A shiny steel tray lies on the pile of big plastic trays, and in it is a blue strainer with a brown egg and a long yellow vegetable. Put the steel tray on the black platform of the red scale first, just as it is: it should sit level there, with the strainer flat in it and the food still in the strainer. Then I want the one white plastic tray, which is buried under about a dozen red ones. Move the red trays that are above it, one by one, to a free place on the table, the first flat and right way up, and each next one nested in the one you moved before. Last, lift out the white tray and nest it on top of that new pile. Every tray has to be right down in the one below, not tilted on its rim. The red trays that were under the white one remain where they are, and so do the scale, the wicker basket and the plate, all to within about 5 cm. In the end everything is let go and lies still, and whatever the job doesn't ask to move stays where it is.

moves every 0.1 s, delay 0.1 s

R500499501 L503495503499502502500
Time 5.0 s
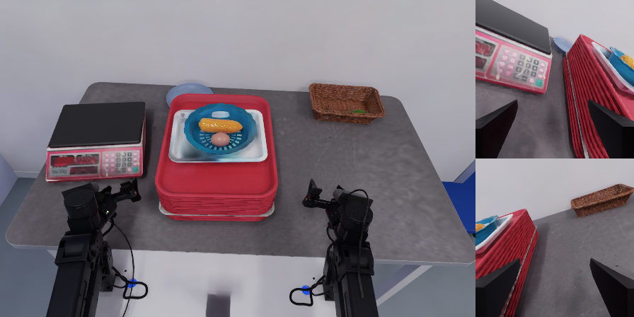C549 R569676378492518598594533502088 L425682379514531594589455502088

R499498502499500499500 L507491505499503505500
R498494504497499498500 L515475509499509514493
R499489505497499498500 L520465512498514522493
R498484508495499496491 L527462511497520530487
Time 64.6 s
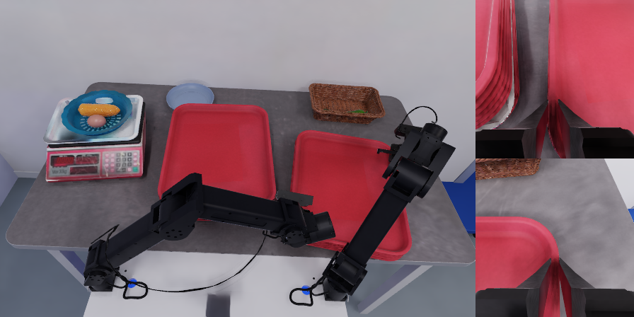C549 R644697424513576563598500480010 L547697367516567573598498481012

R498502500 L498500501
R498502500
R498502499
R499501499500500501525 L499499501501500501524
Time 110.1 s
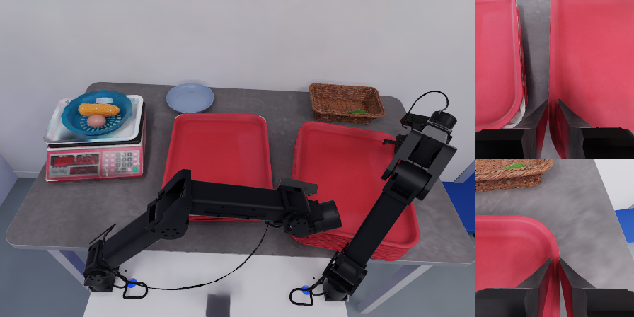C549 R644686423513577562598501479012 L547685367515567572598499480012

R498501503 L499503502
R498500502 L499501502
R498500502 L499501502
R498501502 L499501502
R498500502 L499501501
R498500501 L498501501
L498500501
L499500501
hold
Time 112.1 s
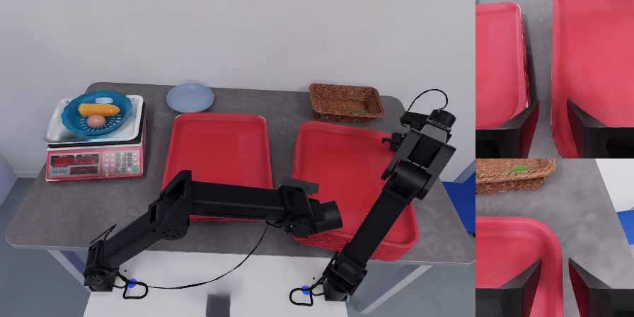C549 R643683424512577562598501480035 L546681368513564575598502481034

R480476505 L480482502497500498500
R466486509 L468488505497500498500
R450495514501499500500 L457498507497499497500
R442498518501498500500 L452503507497499496500
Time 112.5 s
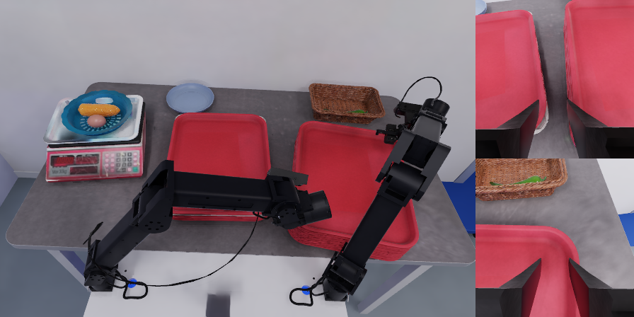C549 R633678427511578562598500482035 L535677370511564576598504482034

R440499521502498500500 L450504506497498496500
R440500522502499500500 L452504506497497496500
R439500523502498500500 L452506504497496496500
R439499523502498500500 L452506504497496496500
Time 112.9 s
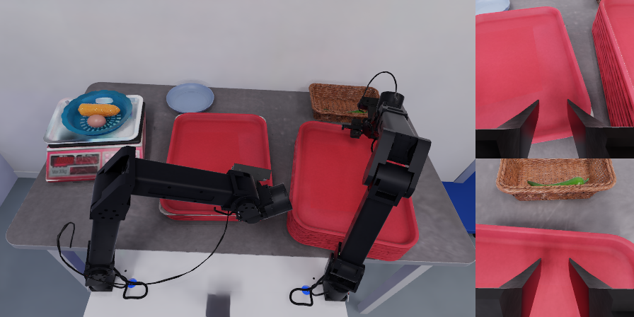C549 R608680435507578562599500488035 L513678374507565576599505487034

R439497523502498500500 L453504504498496495500
R440497523502498500500 L453502504498496495500
R439494524502498500500 L453500504498496496500
R439492523502498500500 L452498504497497496500
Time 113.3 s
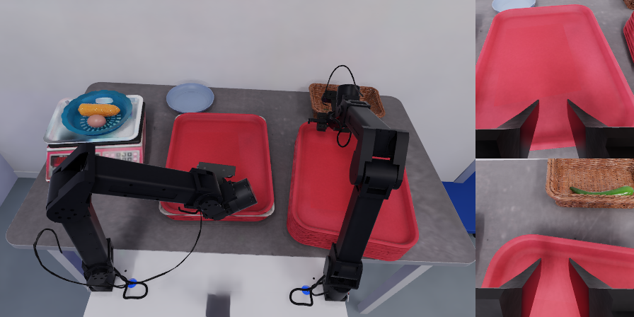C549 R578680445503578563600500496035 L489679377501564577600504495034

R439497521502498500500 L451502505497497496500
R439502519501499501500 L451506505498498497500
R440510517500499501500 L451515504498499497500
R441515516 L451520505498500496500
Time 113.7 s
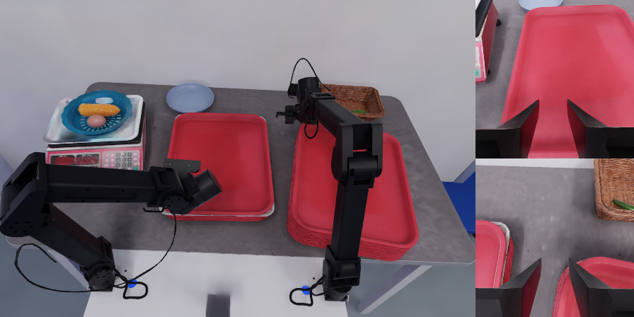C549 R552682453499577564600500501035 L467682380496565576600504502034

R451518512 L459521505498501496500
R459518510 L467519506499503496500
R475510509502502500500 L481514504500504495500
R485504507503502500500 L491508503500504495500
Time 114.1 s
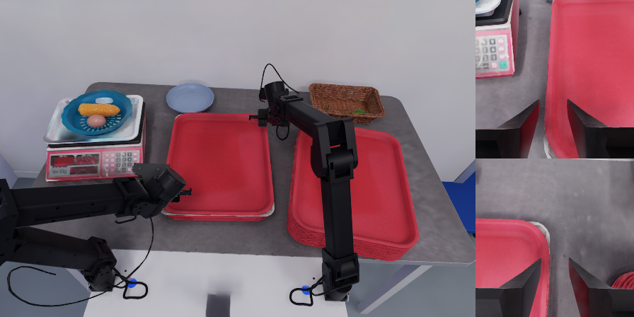C549 R534691456498578562600500503035 L449690382494566575600505503034

R496498506503503501500 L501502502500503495500
R500495505503502501500 L506499501500503495500
R502495505 L508498500500503495500
R502496504 L507498500500502495500
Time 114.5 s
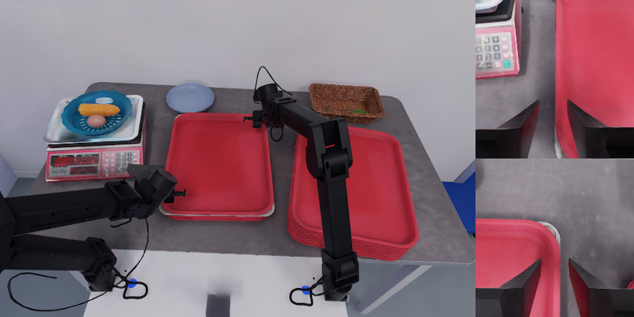C549 R533691457499577563600500502035 L448691383496566575600504502034

R502496503 L507499500500502495500
R503496503 L507499499500502495500
R503497503 L505499499500501497500
R502497502 L503499500
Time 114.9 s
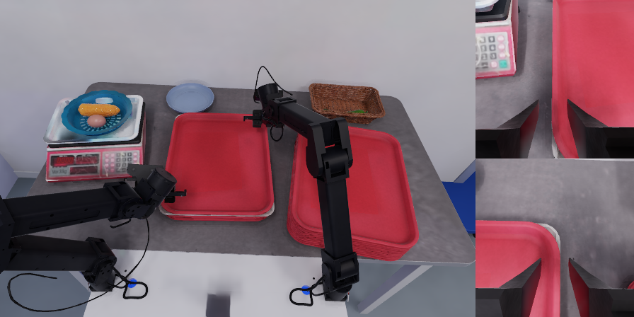C549 R533691457499577564600500501035 L449691383498566575600502501034

R500498501 L502500500
hold
hold
hold
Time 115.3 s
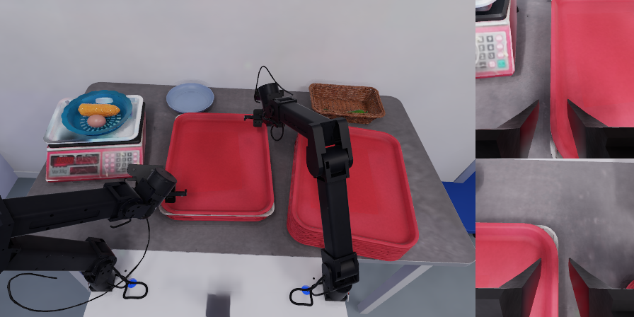C549 R534691458499577564600500501035 L450691383499566575600501501034

hold
R500502500 L500502500
R500505500 L500505500
R500513500 L500512500
R500519499 L500518500
R500519499 L500515500
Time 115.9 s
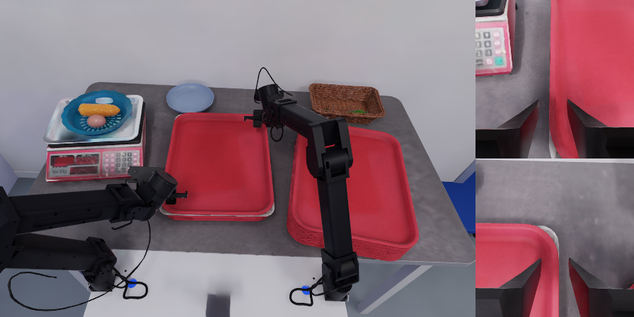C549 R533692458499576565600501501035 L450694383499566575600501501034

R500515499 L500509500
R500508500 L500504501
R500506499 L500502500
R500505499
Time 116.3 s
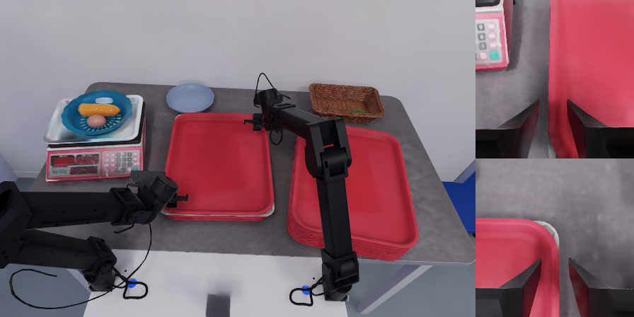C549 R533696458499576565600501501035 L450697383499566575600500501034

R500505498 L499502499
R500505498
R500505498498500499465 L499501500500500500465
R500504499499500499465 L499501500500500500465
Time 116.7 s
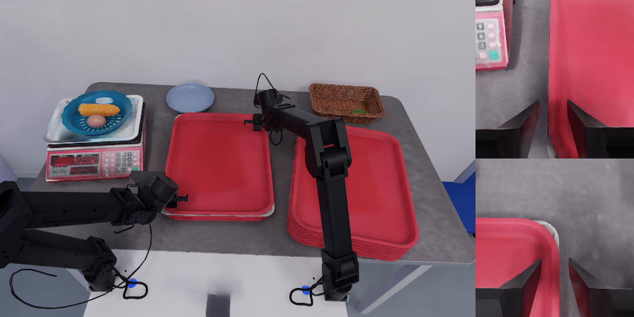C549 R533696458499576565600501501020 L450697383499566575600500501020

R500503499499500500480 L499500500500500500480
R500501500499500500490 L499500500500500500489
R500501500500500500490 L499501500500500500489
R500501499500500500490 L499501500500500500489
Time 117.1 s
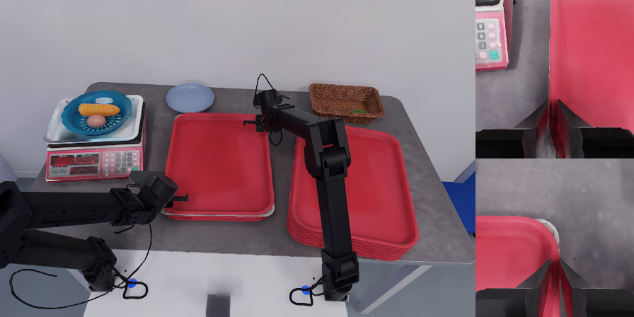C549 R533697458499577564600500500011 L450697383499566575600500501011

R500495499 L500494500
R500489499 L500488500
R504473498 L503473499
R508457499 L507460499
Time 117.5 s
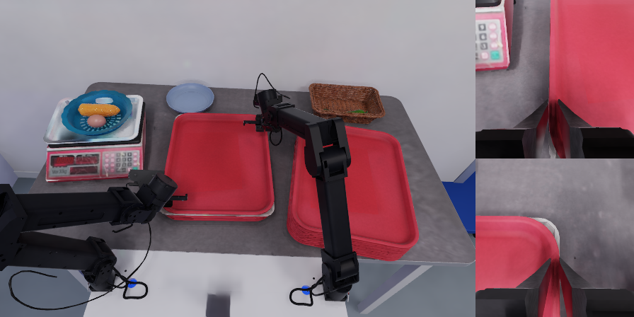C549 R533696457499578563600501500011 L450695382500567574600500501011

R524446496 L521452498
R537447492502501500490 L533452495502501501490
R550460486501502499490 L543463492
R555472484501502500490 L547474491500502501490
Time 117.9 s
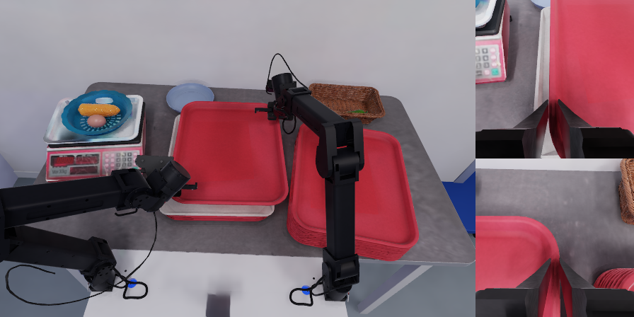C549 R547678454501577563600500498011 L462677380501567575600500499011

R559484483501503500490 L550486492501503500490
R560490483502503500490 L550493494502503501490
R560494484503503500490 L550497495502503501490
R560495485503503500490 L550498496503503501490
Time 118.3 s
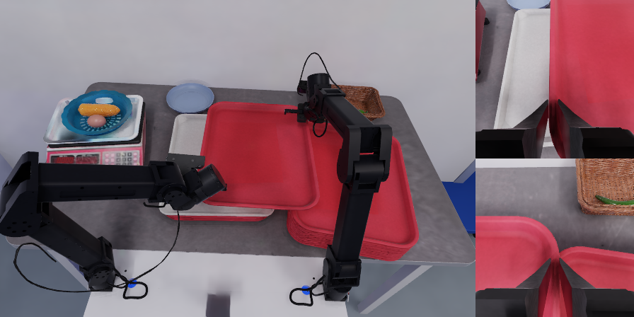C549 R569676446504579562600500493011 L481675377505568573600499494011

R559492485504502500490 L550497496503503501490
R559491485504503500490 L550495497503503501490
R559489485504503500490 L550493497503503501490
R559488485504502500490 L551493496503503500490
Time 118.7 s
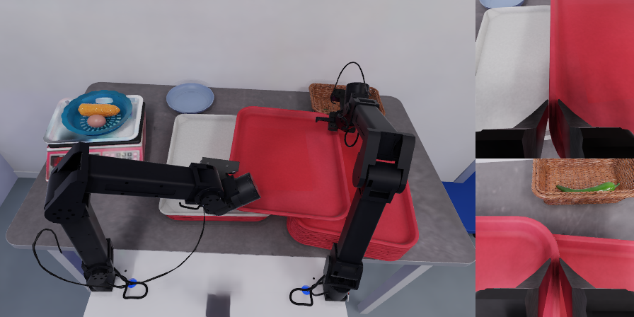C549 R596677437508579561599500486011 L504676374509568573599500488011

R560487484503502499490 L552492495503503500490
R561487484503502499490 L553492495503503500490
R561487485503502499490 L554492495503502500490
R560490486503501499490 L555493494503502500490
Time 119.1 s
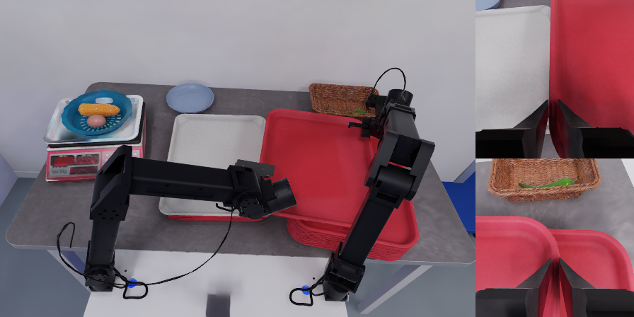C549 R621675429512578561598500481011 L525674371513568572598499482011

R555492488 L551496493503501501490
R550494490 L548497492503500501490
R533502495503498500490 L534505494503500501490
R520509498502498500490 L521513497503499501490
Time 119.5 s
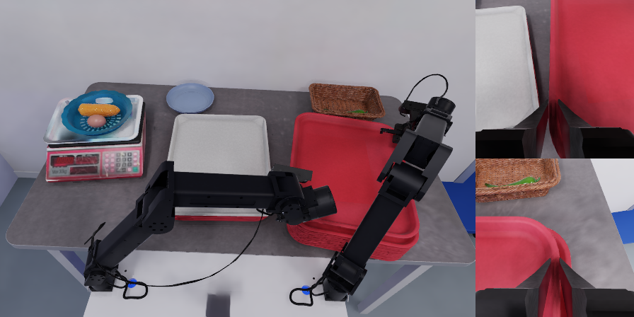C549 R640676424513578561598500479011 L543675368515568572598499480011

R507513503503498499490 L509517500503499501490
R501514504503498499490 L502519502503499501490
R499509505503498499490 L500514503504499500490
R499504505503498499490 L501510503503499500490
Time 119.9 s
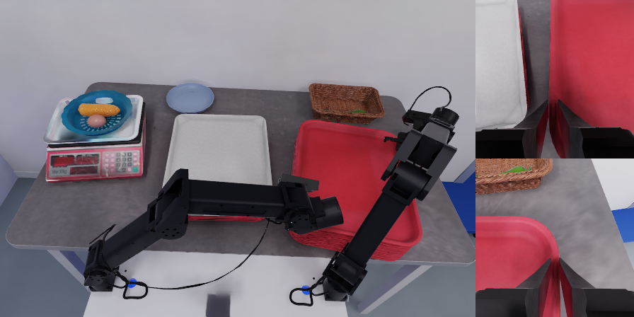C549 R644683423513578561598501479011 L546682367515568572598499481011

R500502502 L500505502
L500502501
hold
hold
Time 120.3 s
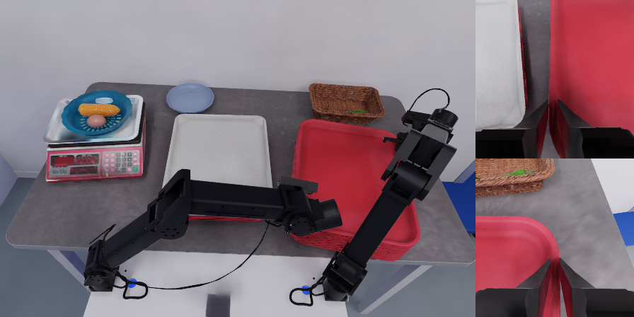C549 R644684424512576563598501480011 L547683367515567573598499481011

hold
hold
hold
hold
R499500500499500500525 L499500501501500501524
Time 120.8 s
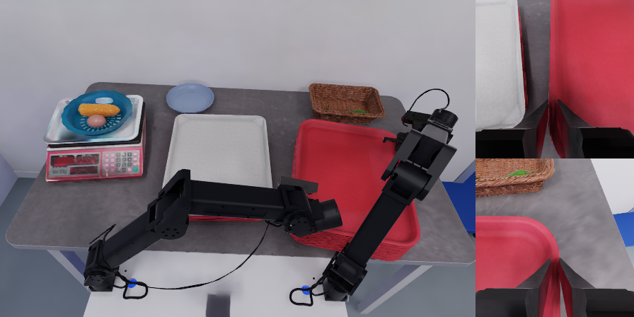C549 R644684424512576564598501480011 L547683367515567573598499481011

R499499500499500500525 L499498501501500501524
R499491500500500501518 L499492500500500501518
R500481501 L499485500
R496472502 L495478500
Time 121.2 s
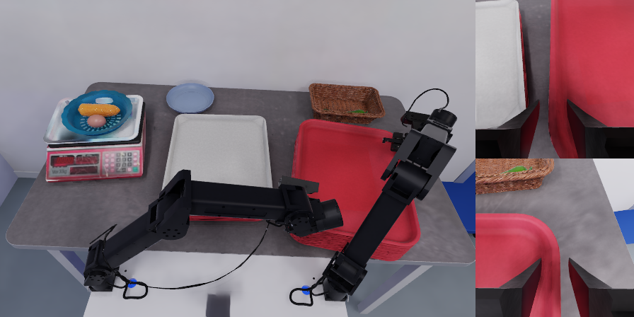C549 R644683424513577562598500480035 L547681368515566574598499481034

R492466501 L491474501
R476472506 L476478505
R462481510 L463482508
R446490515500499501500 L452490511500499499500
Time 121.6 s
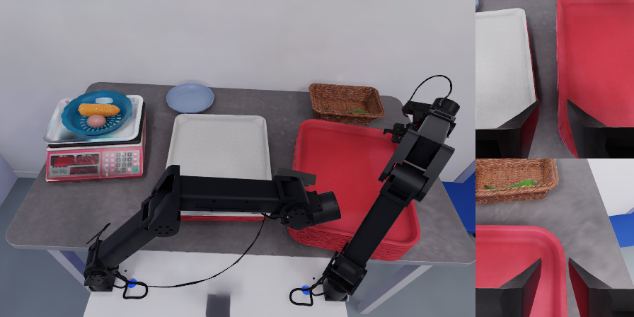C549 R636674426513577562598499481035 L538674369513566574598502482034

R437493519501498501500 L446495512500498499500
R436493521502498500500 L445498509499497498500
R437494523502498500500 L446498509499497498500
R437495524502497501500 L447500508499496498500
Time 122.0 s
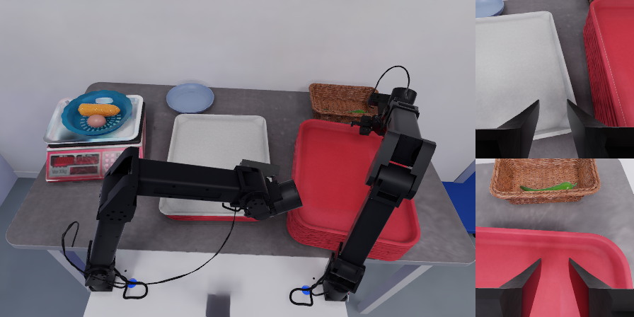C549 R613675433509578562599499486035 L519674373509566575599502486034

R436496523502497501500 L448501507499496498500
R437497523502497501500 L449502506499496498500
R437496524502498501500 L449501506499496498500
R437496524503498501500 L449503506499496498500
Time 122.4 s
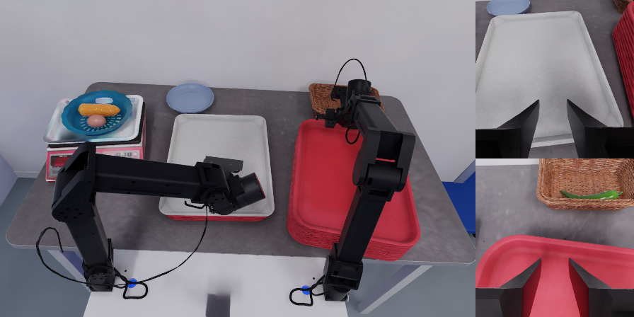C549 R587676443504578562600500493035 L497675376504565576600502493034

R436498523502498501500 L448504506499497498500
R437504522502498501500 L448509506499497499500
R438509519501498501500 L449514506499498499500
R441517517 L450523505499499498500
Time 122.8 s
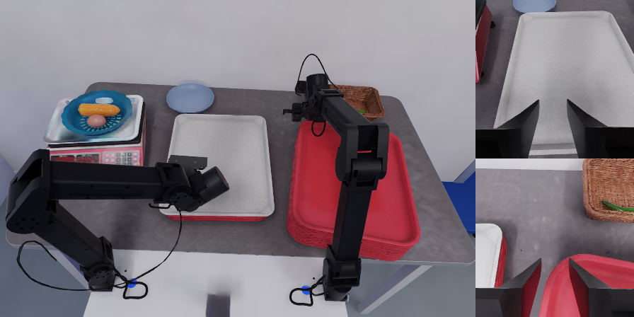C549 R561679451501578563600500499035 L475678380499565576600502500034

R442522515502500501500 L451527505499500498500
R451523512 L459527505
R459521510 L466525505500502498500
R474511509503502501500 L479517504501503497500
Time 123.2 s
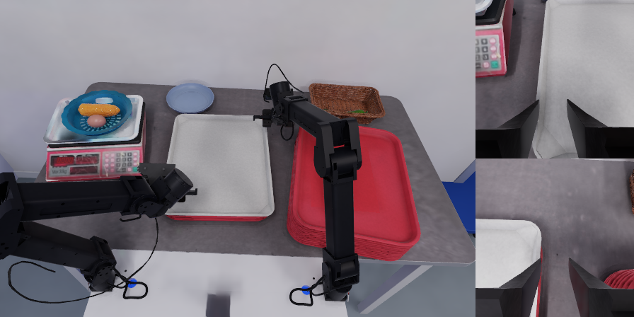C549 R537691456499578562600499502035 L452691382496567574600503503034

R484505507503502501500 L489509503501503497500
R494497506502502501500 L499502503501503497500
R498494504 L503499501500503498500
R500494503 L504498500500502498500
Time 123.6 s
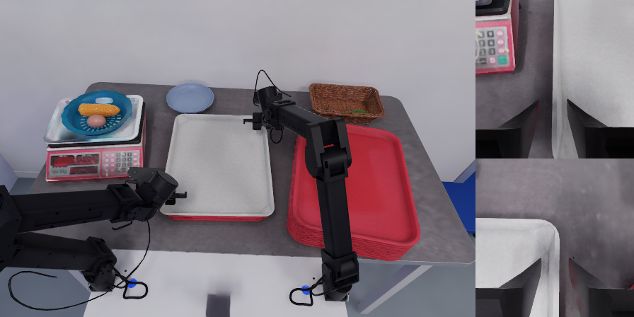C549 R533694457500577563600500501035 L449693383497566575600502502034

R501495502 L503498500
R501495502 L503498500
R501496502 L503498500
R501497501 L503498500
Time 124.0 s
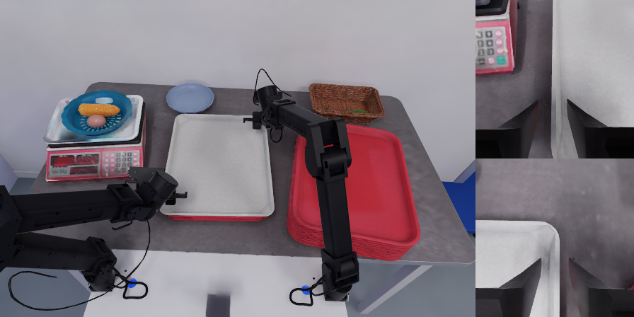C549 R533693458500577563600500501035 L449693382498566575600502501034

R501498501 L502498500
R501498501
hold
hold
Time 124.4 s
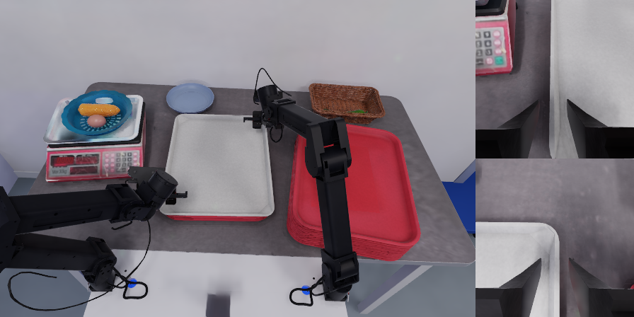C549 R533693458500577564600500500035 L450693383499566575600501501034

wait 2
R500502500 L500503500
R500505501 L500506501
R500512501 L500513501
R500519501 L499519501
R500519500 L500516501
R500514501 L501510501
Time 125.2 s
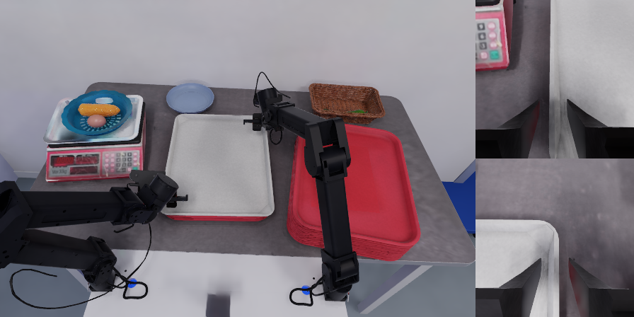C549 R533697458500577564600500500035 L450698383499567574600501501034

R499506501 L500504501
R500504500 L499502500
R500504500
R500503500 L499502500
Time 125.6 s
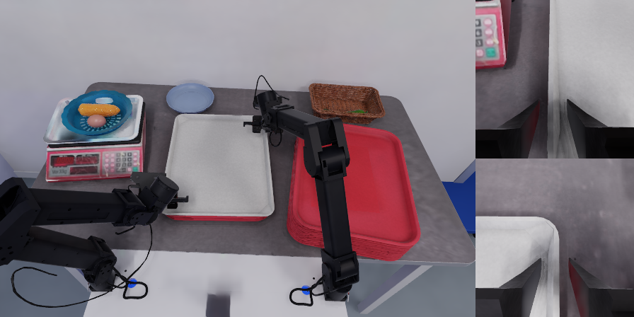C549 R533698458500577564600500500035 L450699383499566575600501501034

R500503500 L499502500
R500503500500500500465 L499501500500500500466
R500503500500500500465 L500501499500500500466
R500502500500500500480 L500500500500500500480
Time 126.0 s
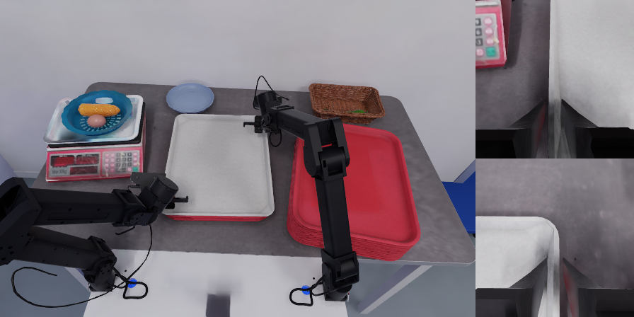C549 R533699458500577564600500500010 L450700383499566575600501501011

R500502500500500500490 L500500500500500500489
R500501500500500500490 L500500500500500500489
R500501500500500500490 L500500500500500500489
R500495500 L500494500
R500489500 L500488500
R504472498 L503472499
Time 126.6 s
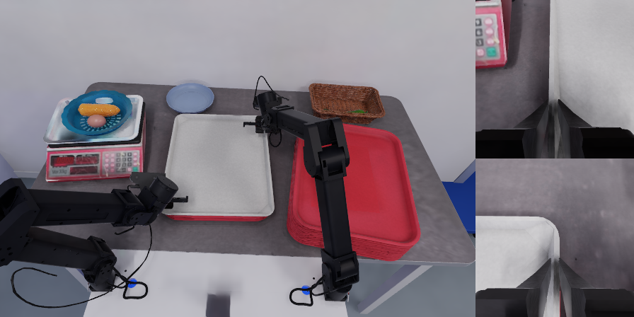C549 R533699458499577563600501500010 L450698383499567574600501500011

R507455498 L506458499
R521441495 L518447498
R532438491 L528445495501501500490
R545450486501502499490 L539455493
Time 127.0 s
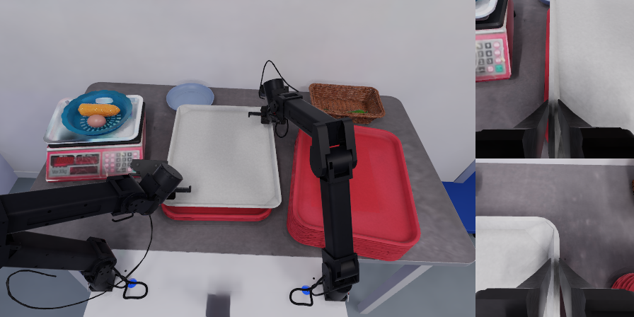C549 R539684457500577563600501499010 L455683382500567575600501500011

R552461483501502499490 L543466492500502500490
R557479481500503499490 L548482491500503500490
R559489480501503500490 L550492492501503500490
R561495481501503500490 L551498493501503500490
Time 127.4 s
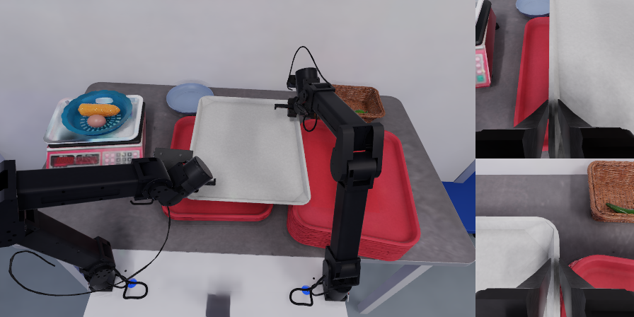C549 R561673450504578563600500495010 L473672379504567574600500495011

R560495483502502500490 L551499494502503500490
R559493484503502500490 L551499495502503501490
R560492483503502500490 L551498496502503501490
R560490483503502500490 L551496496502503501490
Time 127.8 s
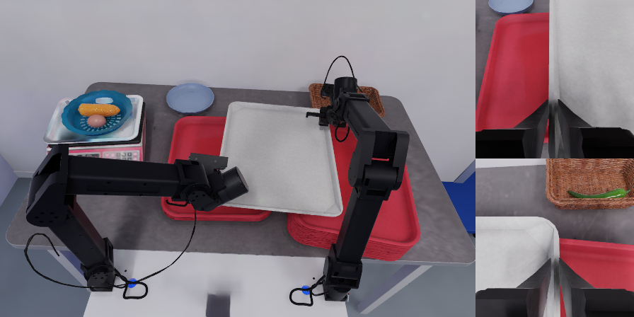C549 R589675440508579561599500488010 L497673375509568573599499488011

R559489483503502500490 L551495495502503501490
R559488484503502499490 L551494495502502501490
R560487483503502499490 L553494494502502500490
R560487484 L554494493502502500490
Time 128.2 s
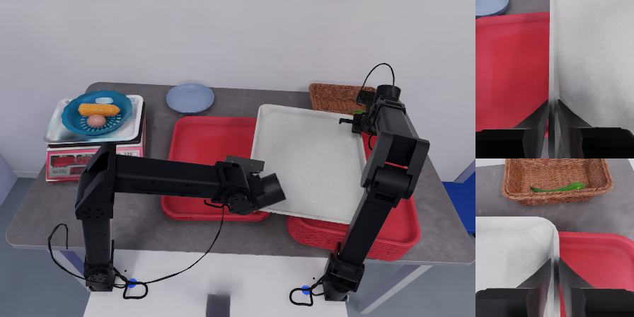C549 R611674433511578562598500483010 L516672373512568573599500484011

R559489485502500499490 L555494492502502500490
R555492487 L552496492
R551493489502499499490 L549498491
R535501494 L535506494
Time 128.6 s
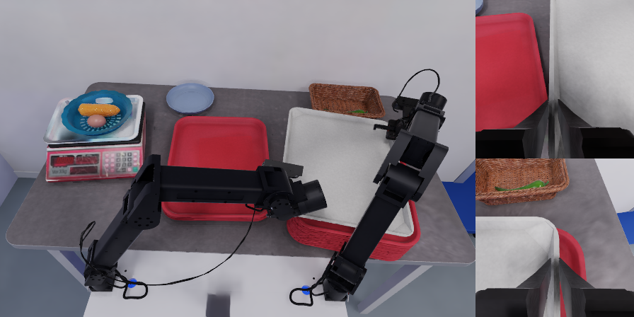C549 R636673426513578561598500479010 L538672369515568572598499480011

R521508497 L522514496503499501490
R507513502502498500490 L509519500503499502490
R500515503502498500490 L502521501503499502490
R497510504502498500490 L499517502503499501490
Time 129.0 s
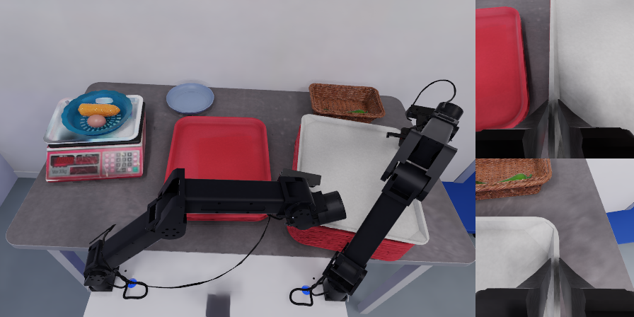C549 R644681423513578561598500479010 L547678367515568572598499480011

R497505504502498499490 L499513503503499501490
R497502502 L498506502
R497501501 L498502501
R497501500 L498501501
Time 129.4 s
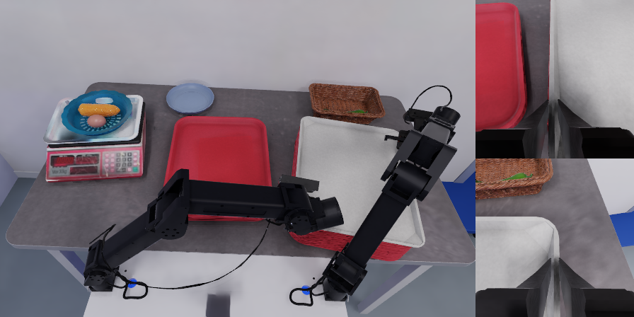C549 R644681424513576563598500479010 L547681367515567573598498481011

R497501500 L498501501
R497501500 L498501501
R497501500 L498501501
R497501500 L498501501
R497501500 L498501501
R497501500
R498501500
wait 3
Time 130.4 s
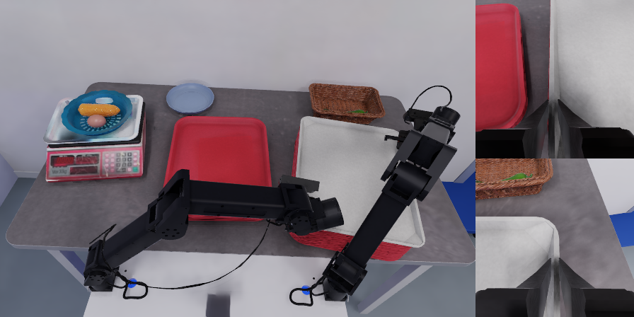C549 R644681424513576563598500480010 L547681367515566573598499481011

hold
R499500499500500501526 L499499501500500501525
R499498499500500501526 L499498501500500501525
R500492501500500500518 L500495500499500499518
R504484502 L503491499498500498500
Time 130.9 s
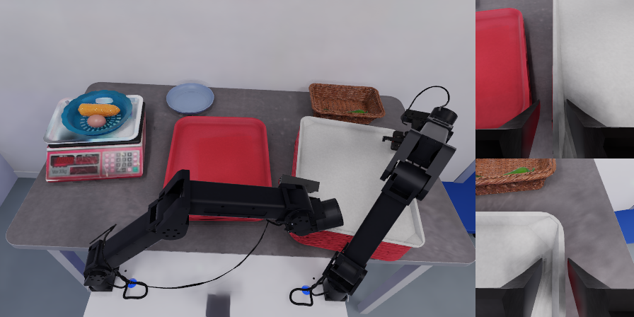C549 R642683424512578561598501480033 L546681368513565575598502481033

R504472501503500498500 L501480498498500498500
R502464500503500499500 L499472497498500498500
R496459490503500499500 L487471492497501499500
R490461480503500499500 L476472487497501499500
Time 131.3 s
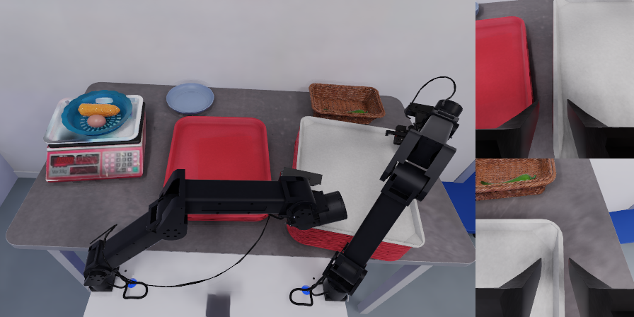C549 R641673422512578561598501480034 L544672368513565575598503481034

R486470474503500499500 L471478484497500498500
R485478474503499499500 L471483484497500496500
R489485481 L479492487497500497500
R494487489503499499500 L488494491497500496500
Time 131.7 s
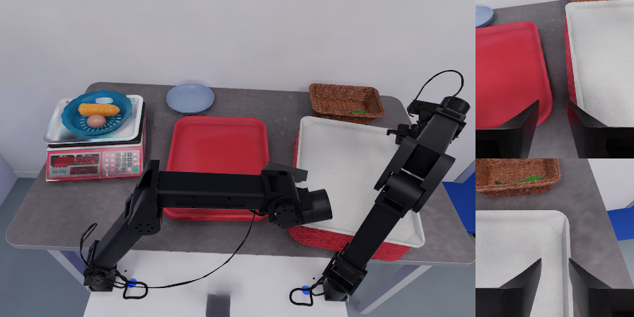C549 R636666413512578561598501479034 L533665364512565575598504480034

R499491496503500499500 L496498494498500496500
R501492500503500499500 L501498496498500496500
R503492501503500499500 L503498497497499496500
R503491502503500499500 L503498497497499496500
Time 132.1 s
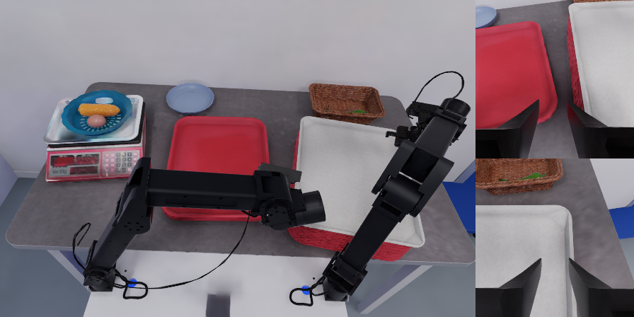C549 R634666411512579561598501480034 L531664363512565575598504480034

R503491502504500499500 L502499497497500497500
R503491502504500499500 L502501497497500497500
R503492502503499499500 L502501497497500497500
R501496502 L502499498498500498500
